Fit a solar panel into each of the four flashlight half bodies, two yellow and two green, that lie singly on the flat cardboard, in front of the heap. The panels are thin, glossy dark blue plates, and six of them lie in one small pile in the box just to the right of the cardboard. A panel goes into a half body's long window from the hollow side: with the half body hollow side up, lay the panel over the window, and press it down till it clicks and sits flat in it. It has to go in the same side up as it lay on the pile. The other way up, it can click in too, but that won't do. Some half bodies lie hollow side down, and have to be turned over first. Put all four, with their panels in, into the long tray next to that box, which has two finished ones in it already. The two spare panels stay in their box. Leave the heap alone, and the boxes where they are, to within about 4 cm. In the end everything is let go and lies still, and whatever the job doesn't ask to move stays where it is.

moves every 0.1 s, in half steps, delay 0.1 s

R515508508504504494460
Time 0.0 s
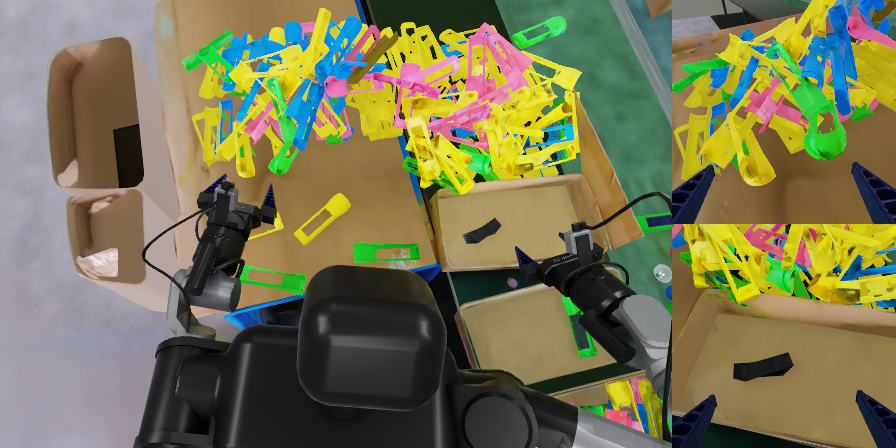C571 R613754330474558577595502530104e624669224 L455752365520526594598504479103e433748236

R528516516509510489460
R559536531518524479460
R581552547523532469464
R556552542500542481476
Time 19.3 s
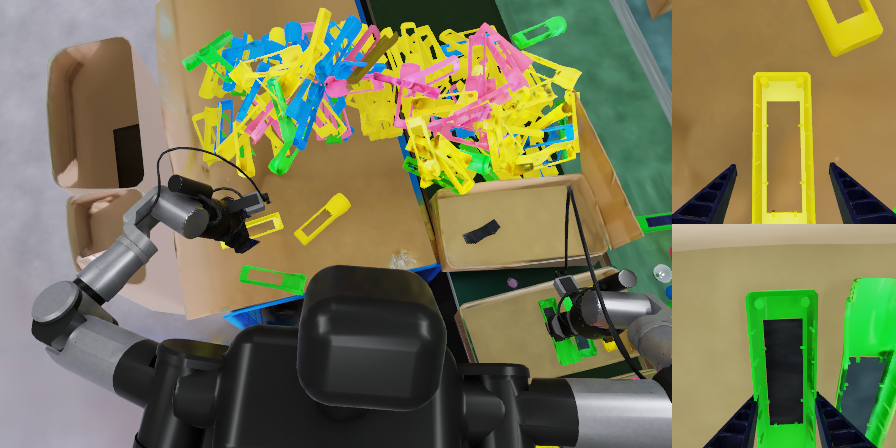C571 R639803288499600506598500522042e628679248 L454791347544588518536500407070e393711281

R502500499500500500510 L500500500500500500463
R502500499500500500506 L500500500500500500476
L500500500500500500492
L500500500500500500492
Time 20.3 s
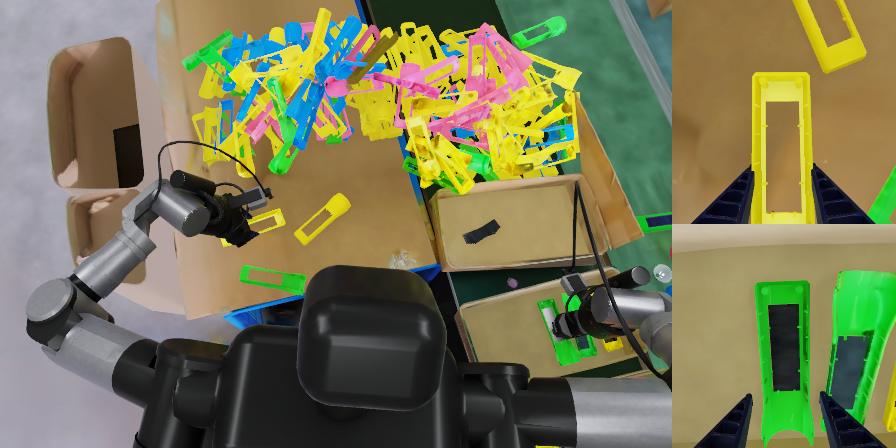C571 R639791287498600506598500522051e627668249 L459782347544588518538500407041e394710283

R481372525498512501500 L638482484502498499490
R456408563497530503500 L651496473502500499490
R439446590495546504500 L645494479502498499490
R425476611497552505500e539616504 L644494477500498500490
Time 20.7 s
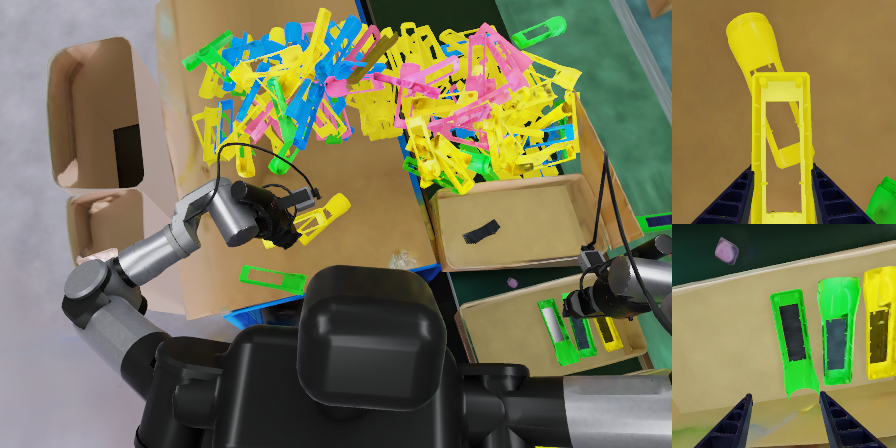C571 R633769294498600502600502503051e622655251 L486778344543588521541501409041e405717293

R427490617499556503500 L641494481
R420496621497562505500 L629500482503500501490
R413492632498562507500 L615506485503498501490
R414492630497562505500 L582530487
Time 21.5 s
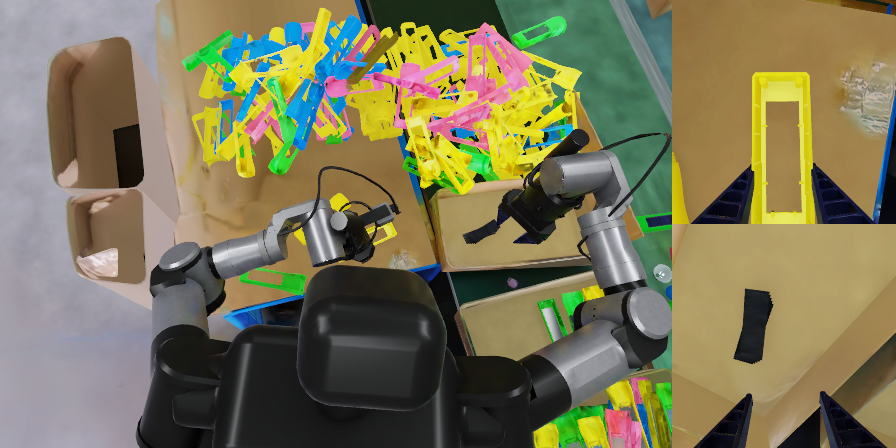C571 R601770341491600498564504423051e616698280 L524786340542588524544503410041e436729302

R485580524498512501500 L499524496
R503566501 L501510497
R501542497 L499506498
R503518501
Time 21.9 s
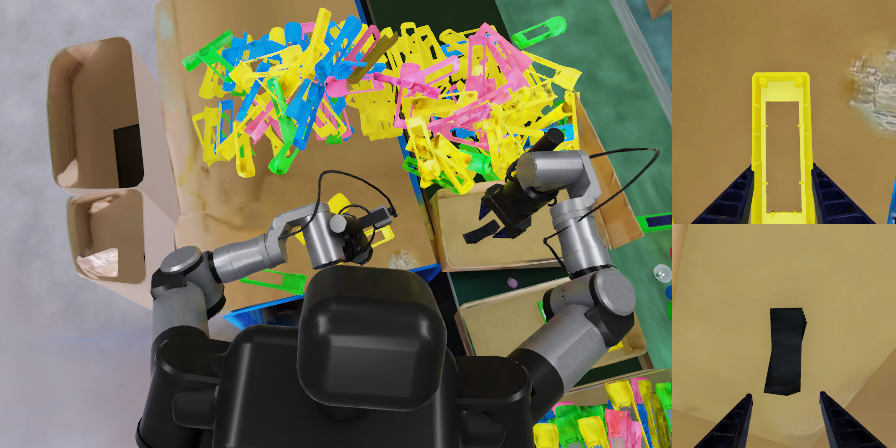C571 R597783346490599497556503417051e609704288 L524790340542588523544503410041e436730301

R501508497
hold
hold
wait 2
R503512503502502499485
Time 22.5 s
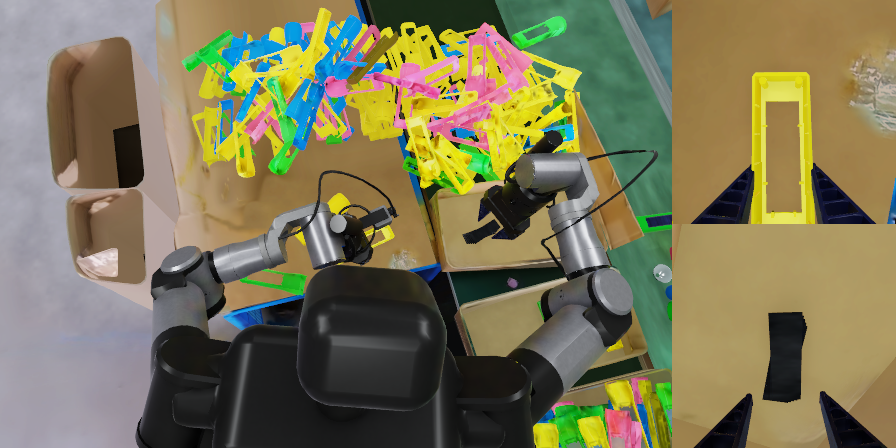C571 R597785346490599497556503417051e608705288 L524790340542588523544503410041e436730301

R506526504502502499485
R505534503500500500491
R504536501
R503526501
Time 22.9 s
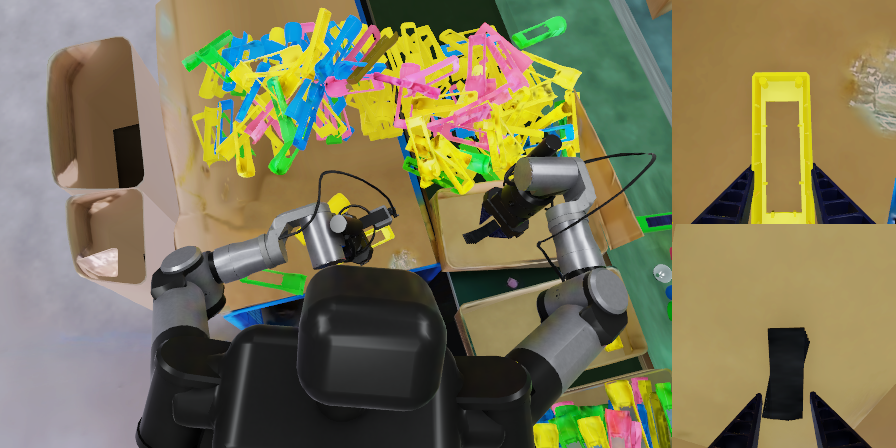C571 R598790347490600498556504417037e607707288 L524790340542588523544503410041e436730301

R500516500
R500506500
hold
hold
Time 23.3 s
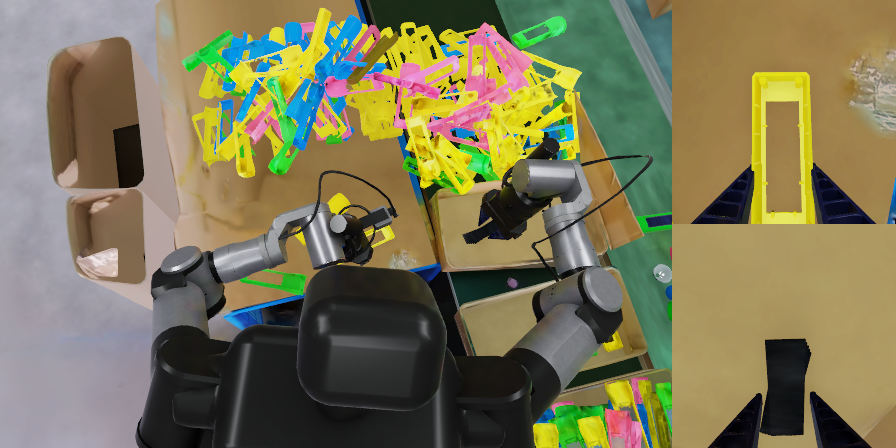C571 R598792347490600498555504417037e606708289 L524790340542588523544503410041e436730301

hold
R500502500
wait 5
R500500500500500500485 L500500500500500500529
R500500500500500500485 L500500500500500500529
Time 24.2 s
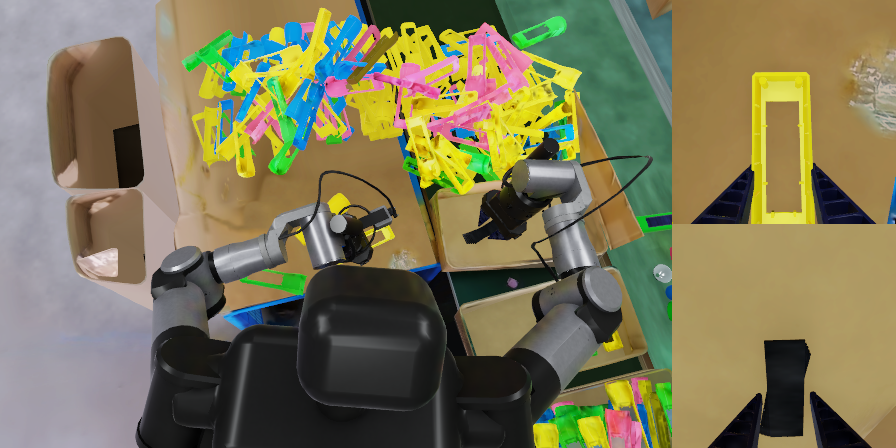C571 R598793347490600498555504417037e606708289 L524790340542588523544503410041e436730301

R500500500500500500491 L500498500499500498520
hold
R500482500 L499482503
R500464500 L499466503
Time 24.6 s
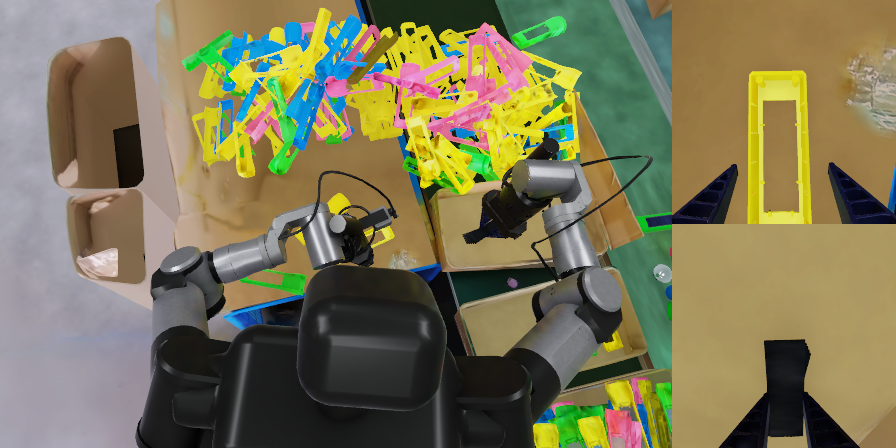C571 R598792347491600498555504417026e607707288 L524790339542588523544502410069e435730300

R494422502500502500506 L478438509506494492500
R488392502 L456418514510490484500
R446400503502502499500 L414442520518482473500
R406426495 L388472525525476460500
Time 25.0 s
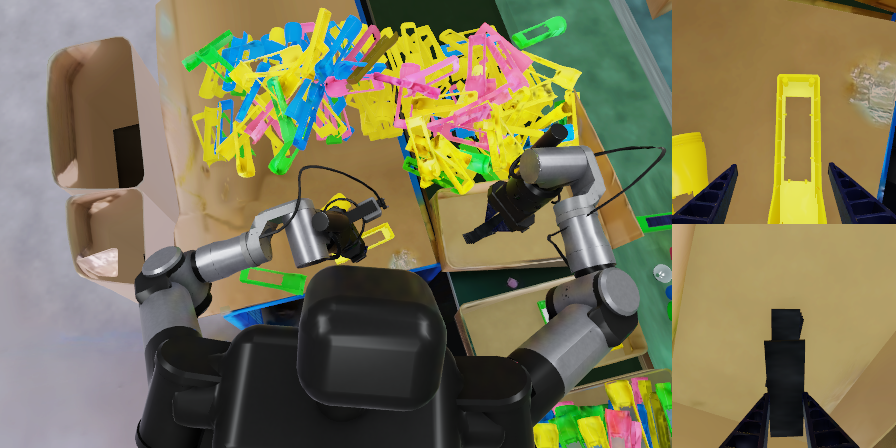C571 R596777347491600497554502416026e609703288 L517778342548582530549504413069e426728297

R374462489500502500500 L372496519523472461500
R368486489500504500500 L378494519523472461500
R365500486499502498500 L406514514516480472500
R369498487499504498500 L429536509511486482500
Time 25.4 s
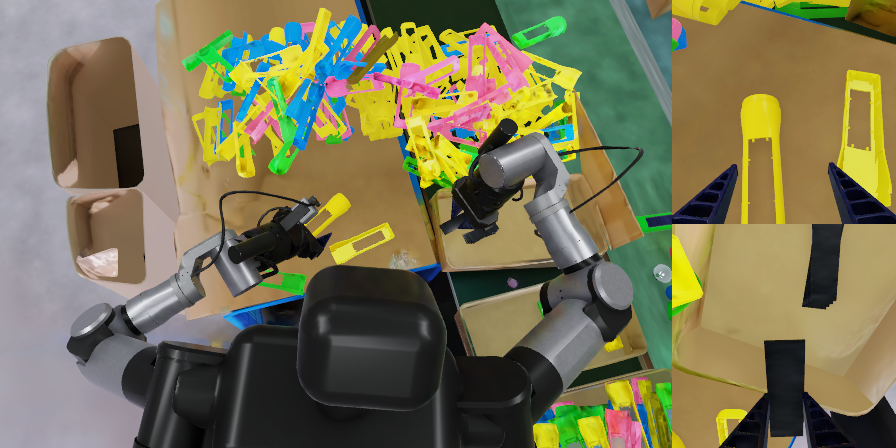C571 R571770345492600497550502413026e606703291 L494775347561559553565501424069e401728272

R367498487499502498500e453498543 L466534507505492490500
R369498487499504498500e446494545 L484534501
R372500488 L500514500
R372504488499504498500 L499506498
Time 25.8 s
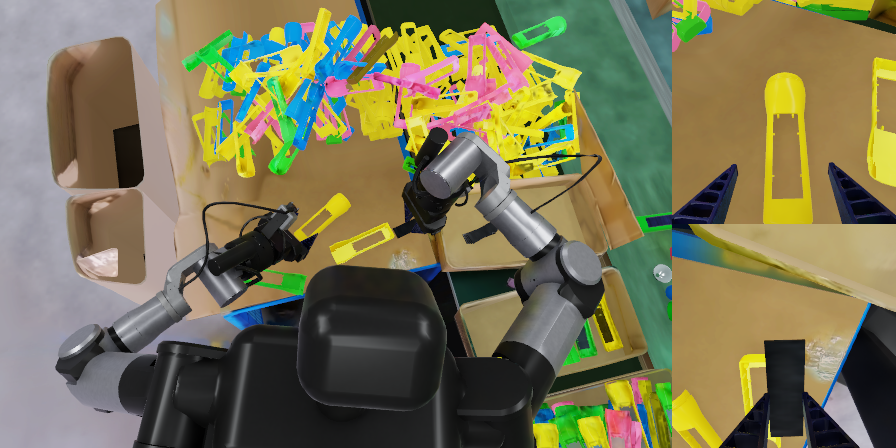C571 R544770342493600497546501411026e596704299 L488781348562554558568500427069e398728264

R404522490
R434538492
R473540496e482500508
R492532496e497494503
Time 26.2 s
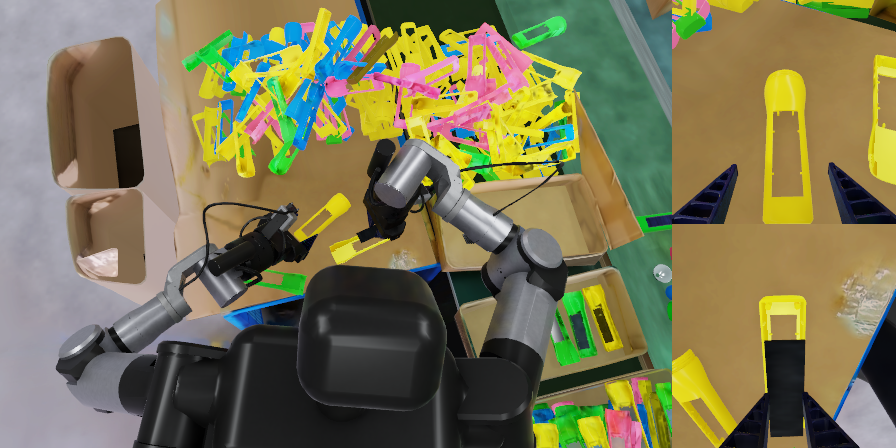C571 R526775341493600497545501411026e584708304 L488782348562554557568500427069e398728263

R507514502
R502504499
hold
hold
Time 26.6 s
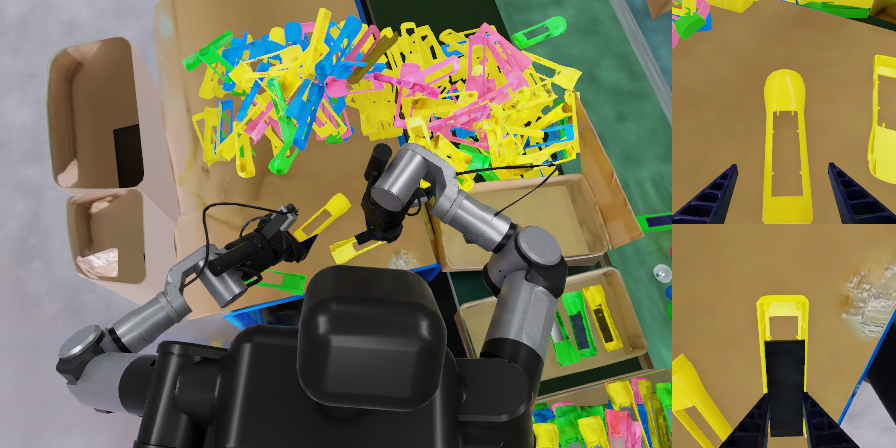C571 R526778341494600497545500411026e584707305 L488782348562554557568500427069e398728263

R498516501497502499500
R498532501
R497540499
R499542498
R497532497
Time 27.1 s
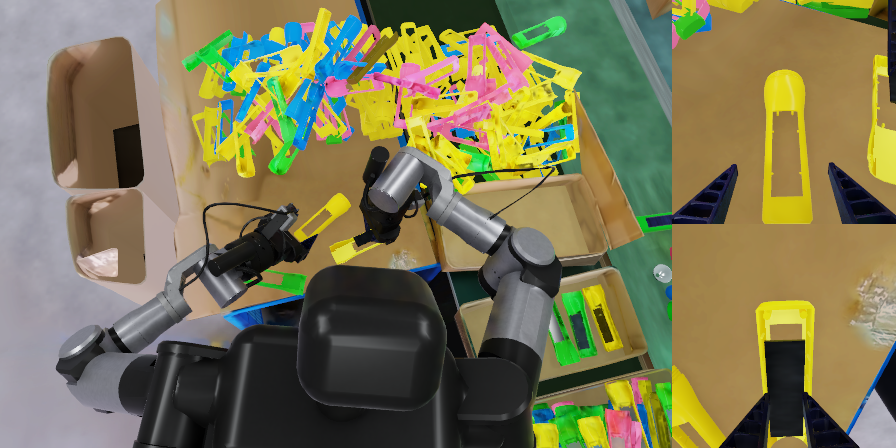C571 R525784341494600496544500410026e582709304 L488782348562554557568500427069e398728263

R499520496
R499508498
R502504499
hold
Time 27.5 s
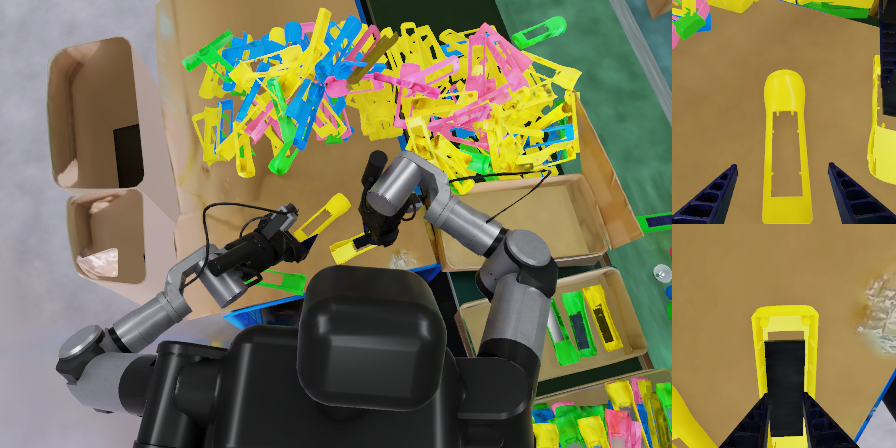C571 R525787341494600496544499410026e581711304 L488782348562554557568500427069e398728263

hold
R499502498497500499514
R499502498497500499508
hold
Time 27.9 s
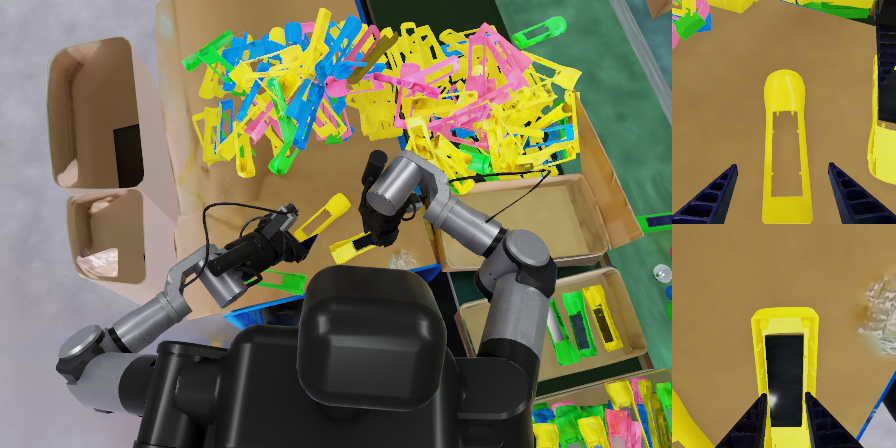C571 R525788341494600496544498410032e581711304 L488782348562554557568500427069e398728263

hold
hold
hold
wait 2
R499502498503500501472
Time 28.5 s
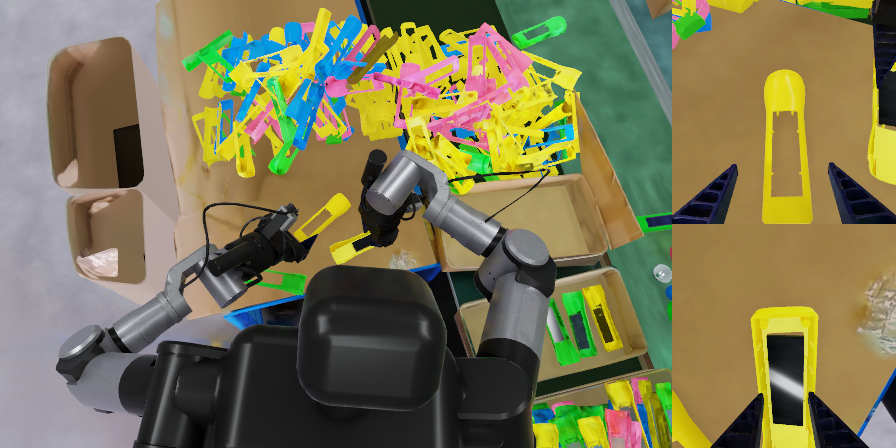C571 R525788341495600495544498410034e581711304 L488782348562554557568500427069e398728263

R497506499503500501472
R499514498503500501484
R499518498
R499516498
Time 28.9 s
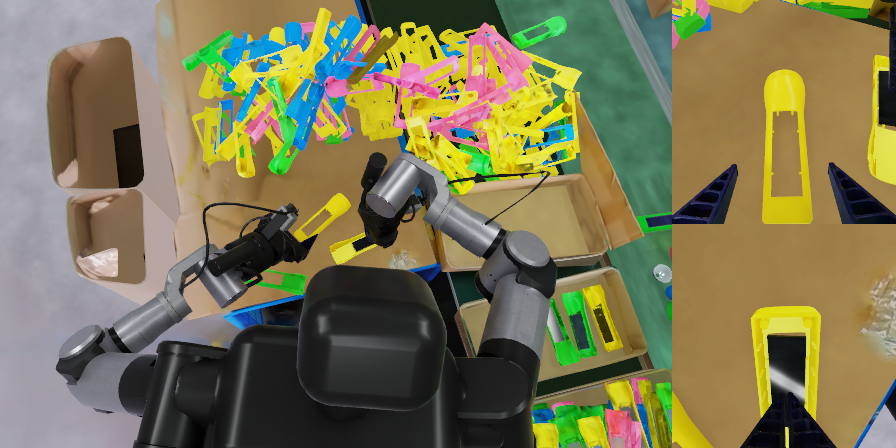C571 R524789340494600497544500410004e581712304 L488782348562554557568500427069e398728263

R500512500
R500510500
R500508500
R500504500
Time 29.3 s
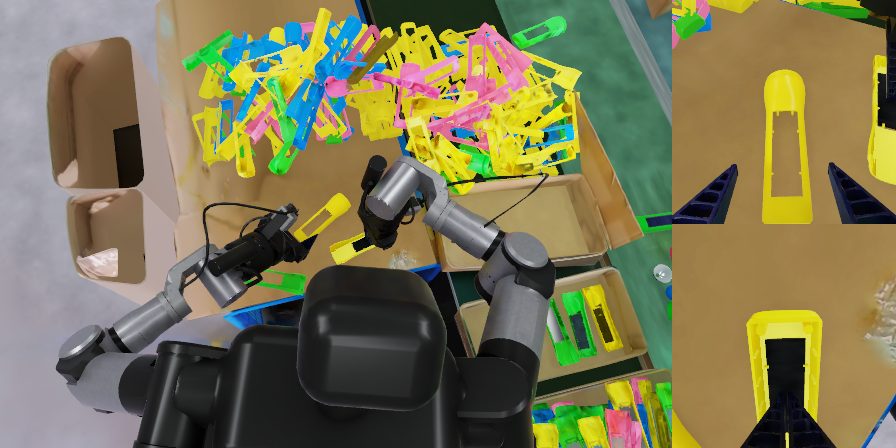C571 R524791340494600497544500410004e581712303 L488782348562554557568500427069e398728263

hold
R500492500
R500480500
R501474502
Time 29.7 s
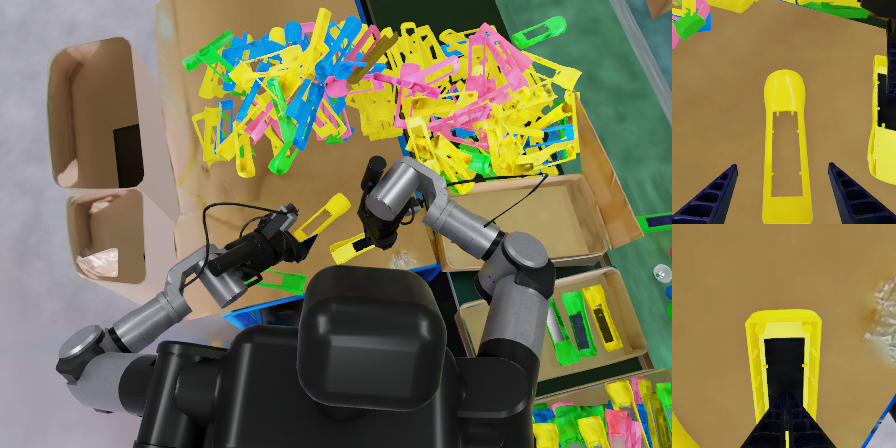C571 R525790340494600496545500410004e581712303 L488782348562554557568500427069e398728263

R499474504
R501486502
R501494502
hold
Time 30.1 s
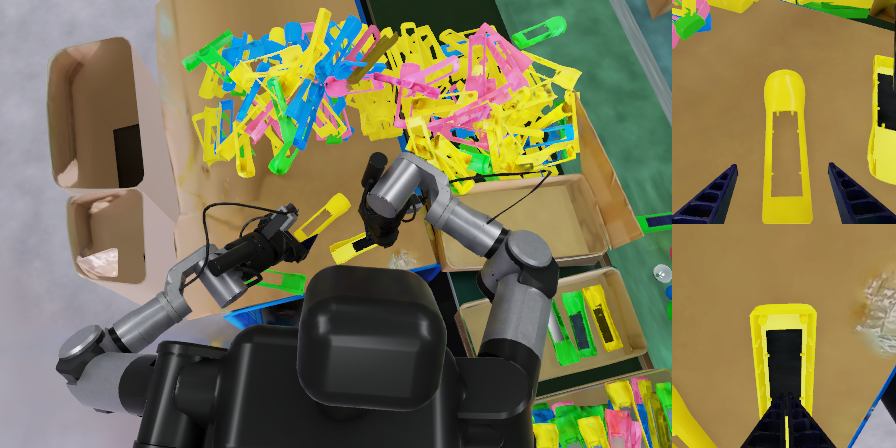C571 R525787340494600497545500411004e582711304 L488782348562554557568500427069e398728263

hold
R498498501501502497540
R496498499503502495540
R491496499505498490540
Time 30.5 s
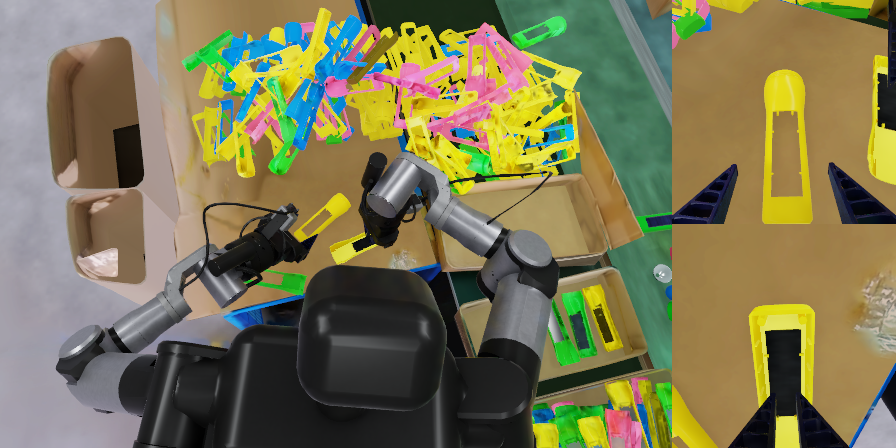C571 R525787340495600497544500410026e582711304 L488782348562554557568500427069e398728263

R490496495506498487521
R487506494508500487509
R490516495506500487500
R494518496504498492500
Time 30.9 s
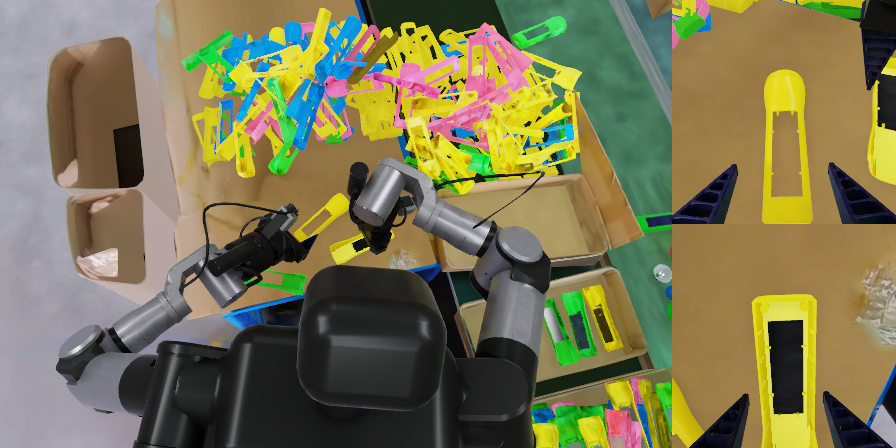C571 R523787340503600502544500410056e578711305 L488782348562554557568500427069e398728263

R500518500
R500516500
R499512498
R500506500
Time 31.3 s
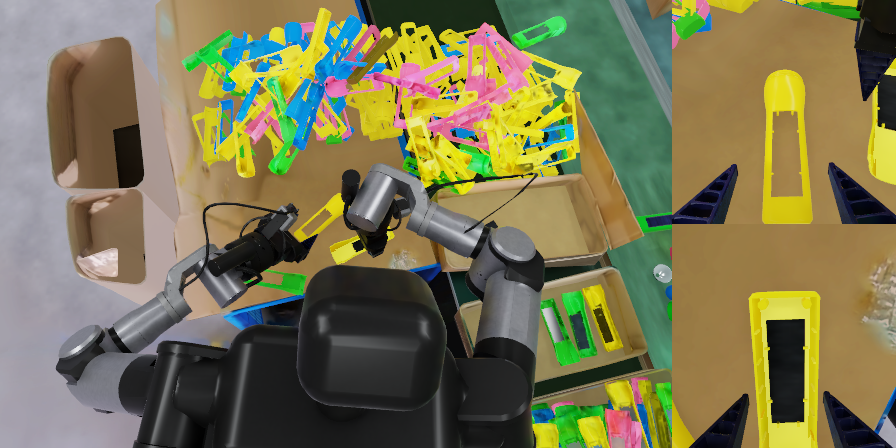C571 R522790339505600503544500410056e576712305 L488782348562554557568500427069e398728263

R502504499
hold
hold
R500502500500500500476
R500502500500500500476
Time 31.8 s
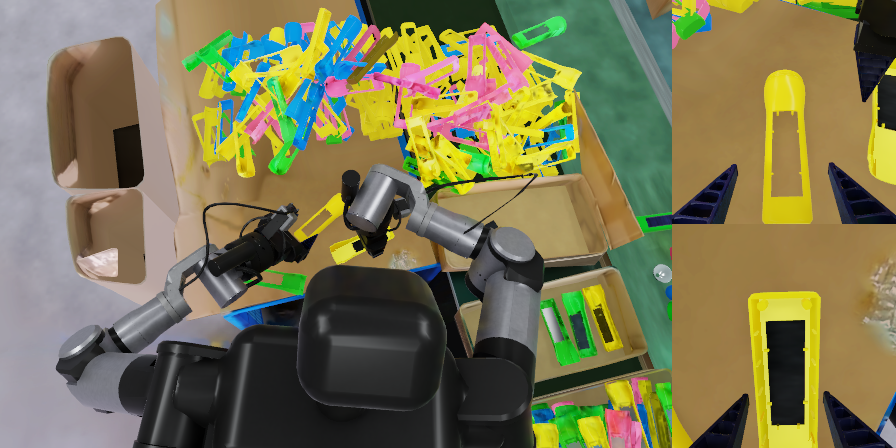C571 R522791339505600503544500410052e576712305 L488782348562554557568500427069e398728263

R500502500500500500486
R500502500500500500491
R500500500500500500491
R500500500500500500491
R500480500
R500460500
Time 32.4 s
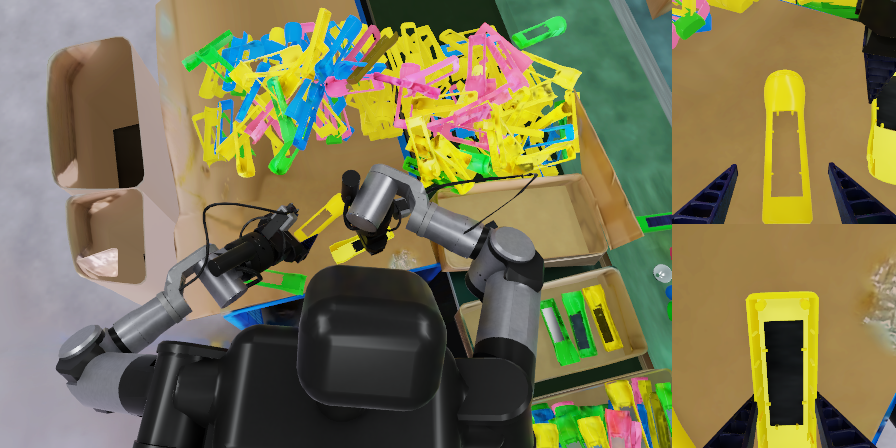C571 R522790339505600503544500410042e576711305 L488782348562554557568500427069e398728263

R503412501
R506378498500498500490
R542386482503482501490
R582412460503468501490e596434483
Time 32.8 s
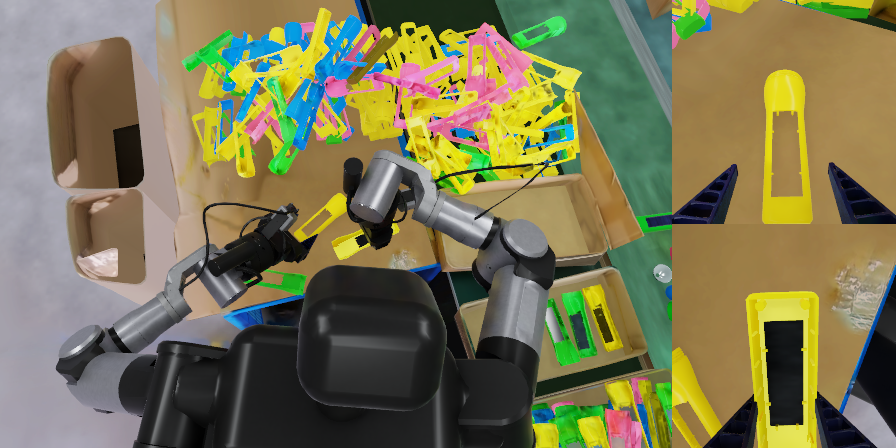C571 R523776338506600502545499411042e579705307 L488782348562554557568500427069e398728263

R611456442500460500490e618442456
R616482438502454499490
R623500427499456498490
R622498430500456500490
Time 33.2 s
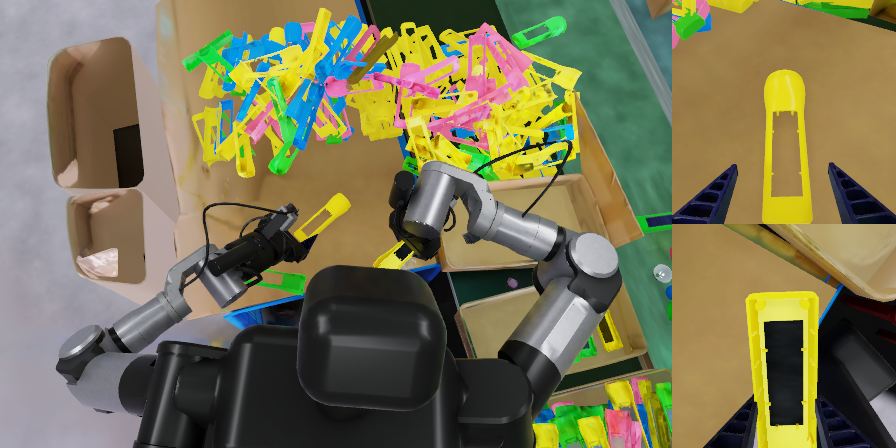C571 R547765326505600504571500429042e603694296 L488782348562554557568500427069e398728263

R620496431498456501490
R620496431498456501490
R623498432500456500490
R622498430500458500490
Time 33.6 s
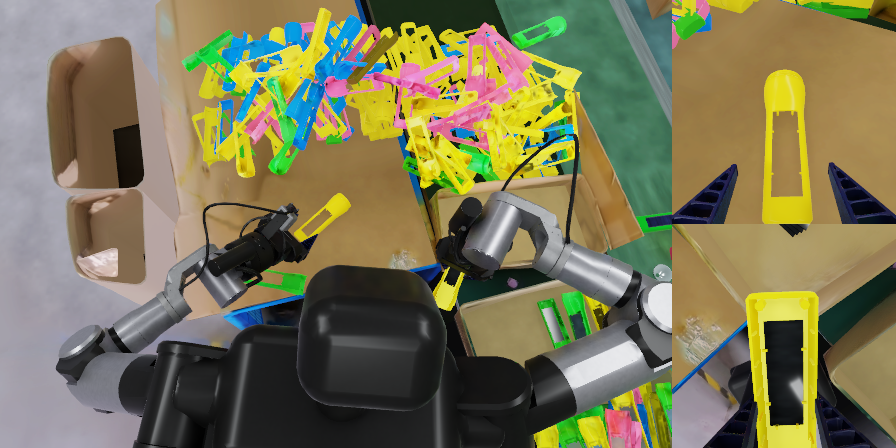C571 R570765314503600505589500454042e621685277 L488782348562554557568500427069e398728263

R622498430500458500490
R625498431499460498490
R622500430497462499490
R616500432497464499490
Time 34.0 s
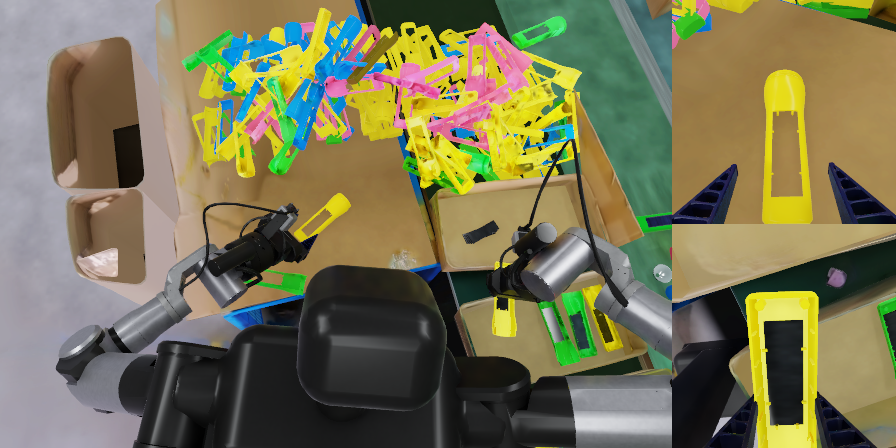C571 R598765299500600507599501490042e625660251 L488782348562554557568500427069e398728263

R614502437499466498490
R608506439497466499490e470444480
R585528453497476499490e490480501
R565548466499486498490
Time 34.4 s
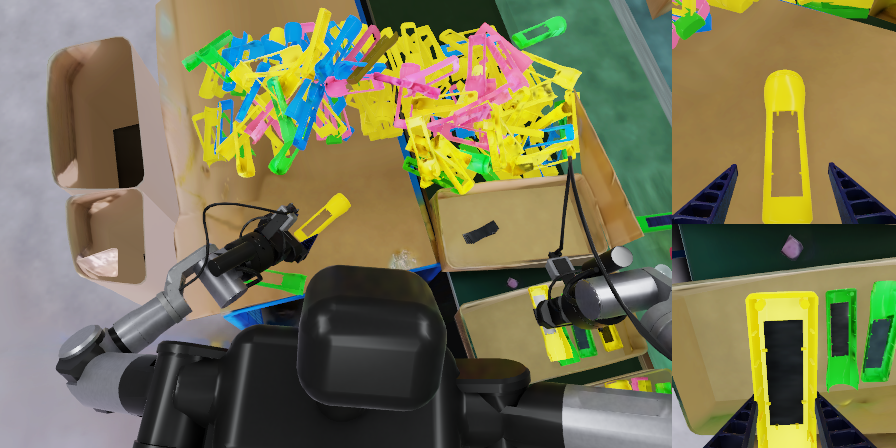C571 R620766287498600506598501517042e619646244 L488782348562554557568500427069e398728263

R527546480500492500490
R508536493
R496518501
R498504501
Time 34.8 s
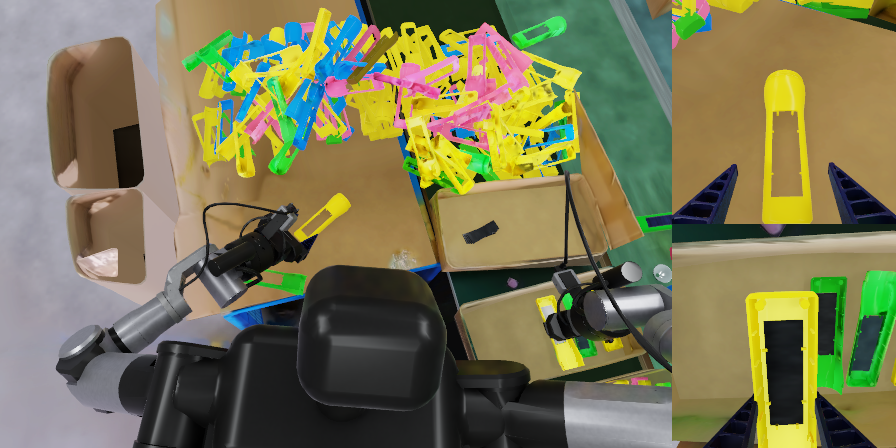C571 R625774284499600506597500523042e621649245 L488782348562554557568500427069e399728263

hold
hold
R501516502 L511516507
R501534502 L521532514
R498568501 L522544516
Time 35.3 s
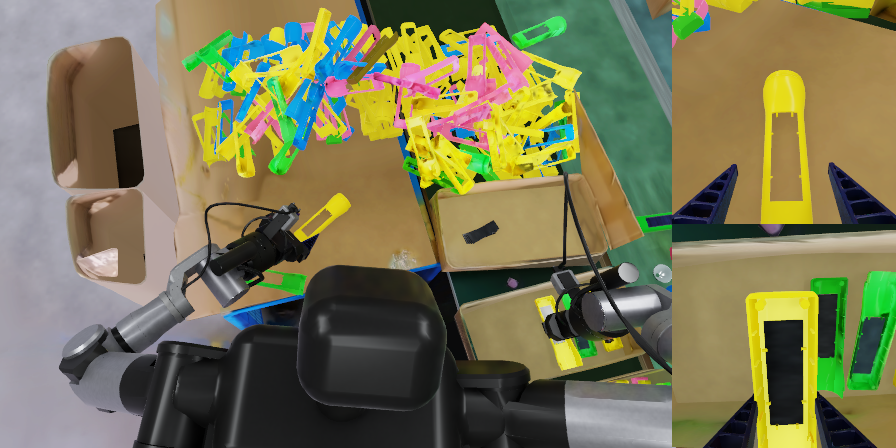C571 R626777284499600506597500523042e622652246 L489784349562554558568500427069e400730264

R499590498 L518548515
R497588497 L510538511
R499576498 L506526506
R500558500 L501510504
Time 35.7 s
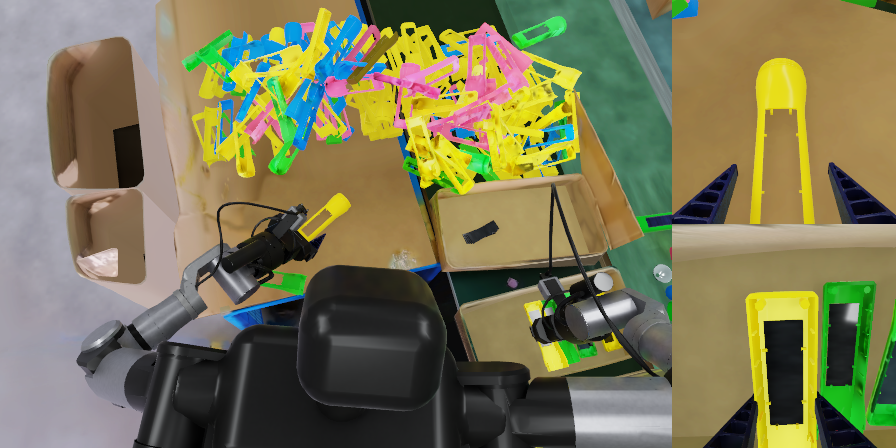C571 R625794284499600506597500523042e627665249 L492791351562554558568499427069e405734266

R499548498 L501504502
R503530501
R500520500
R501508502
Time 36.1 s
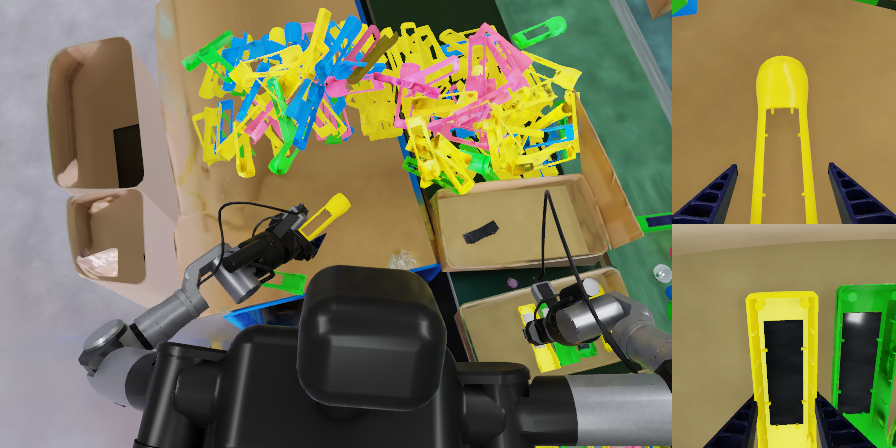C571 R626802284499600506597500523042e628674251 L493792352562554558568500427069e405734266

hold
hold
hold
R500500500500502500514 L499500498501500502464
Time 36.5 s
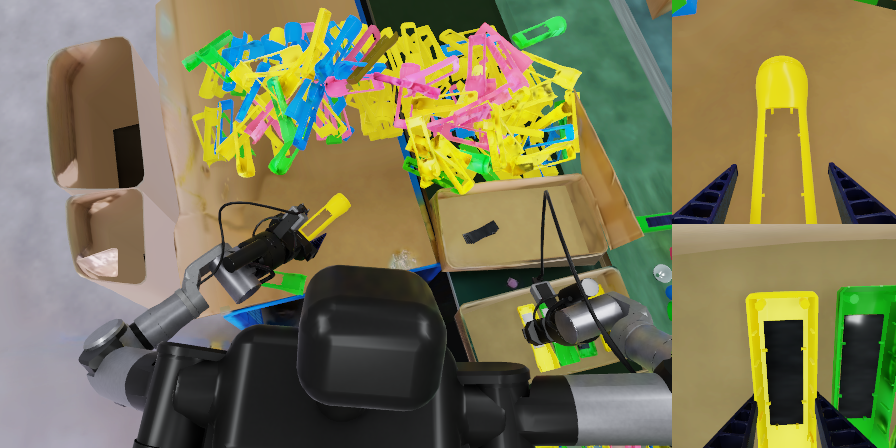C571 R625803284499600506597500523042e628674251 L493792352562554558568500427069e406734266

R500500500500502500510 L499500498501500502464
R500500500500500500506 L500500500500498500477
L500500500500498500492
L500500500500500500492
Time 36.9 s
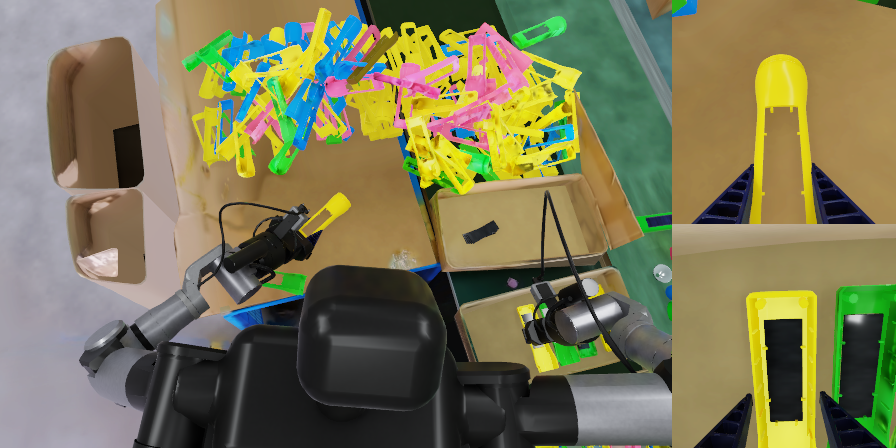C571 R625803284499600506598500522051e628674251 L493792352561554558569500427041e406734266

L500500500500500500492
R500482500 L500482500
R500462500 L500464500
R499422503 L516422499498496482490
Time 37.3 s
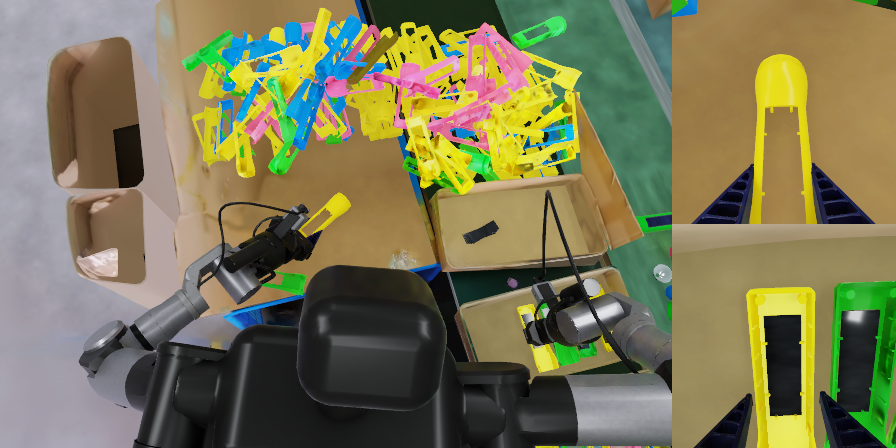C571 R626801283499600505598500522051e627671250 L493790351561554558569500427041e405734266

R497390505 L534396495495492466490
R493372517500504500500 L560392491492486437490
R487370525500510500500 L580400486486482414490
R470404567499532503500 L572410482476484409490
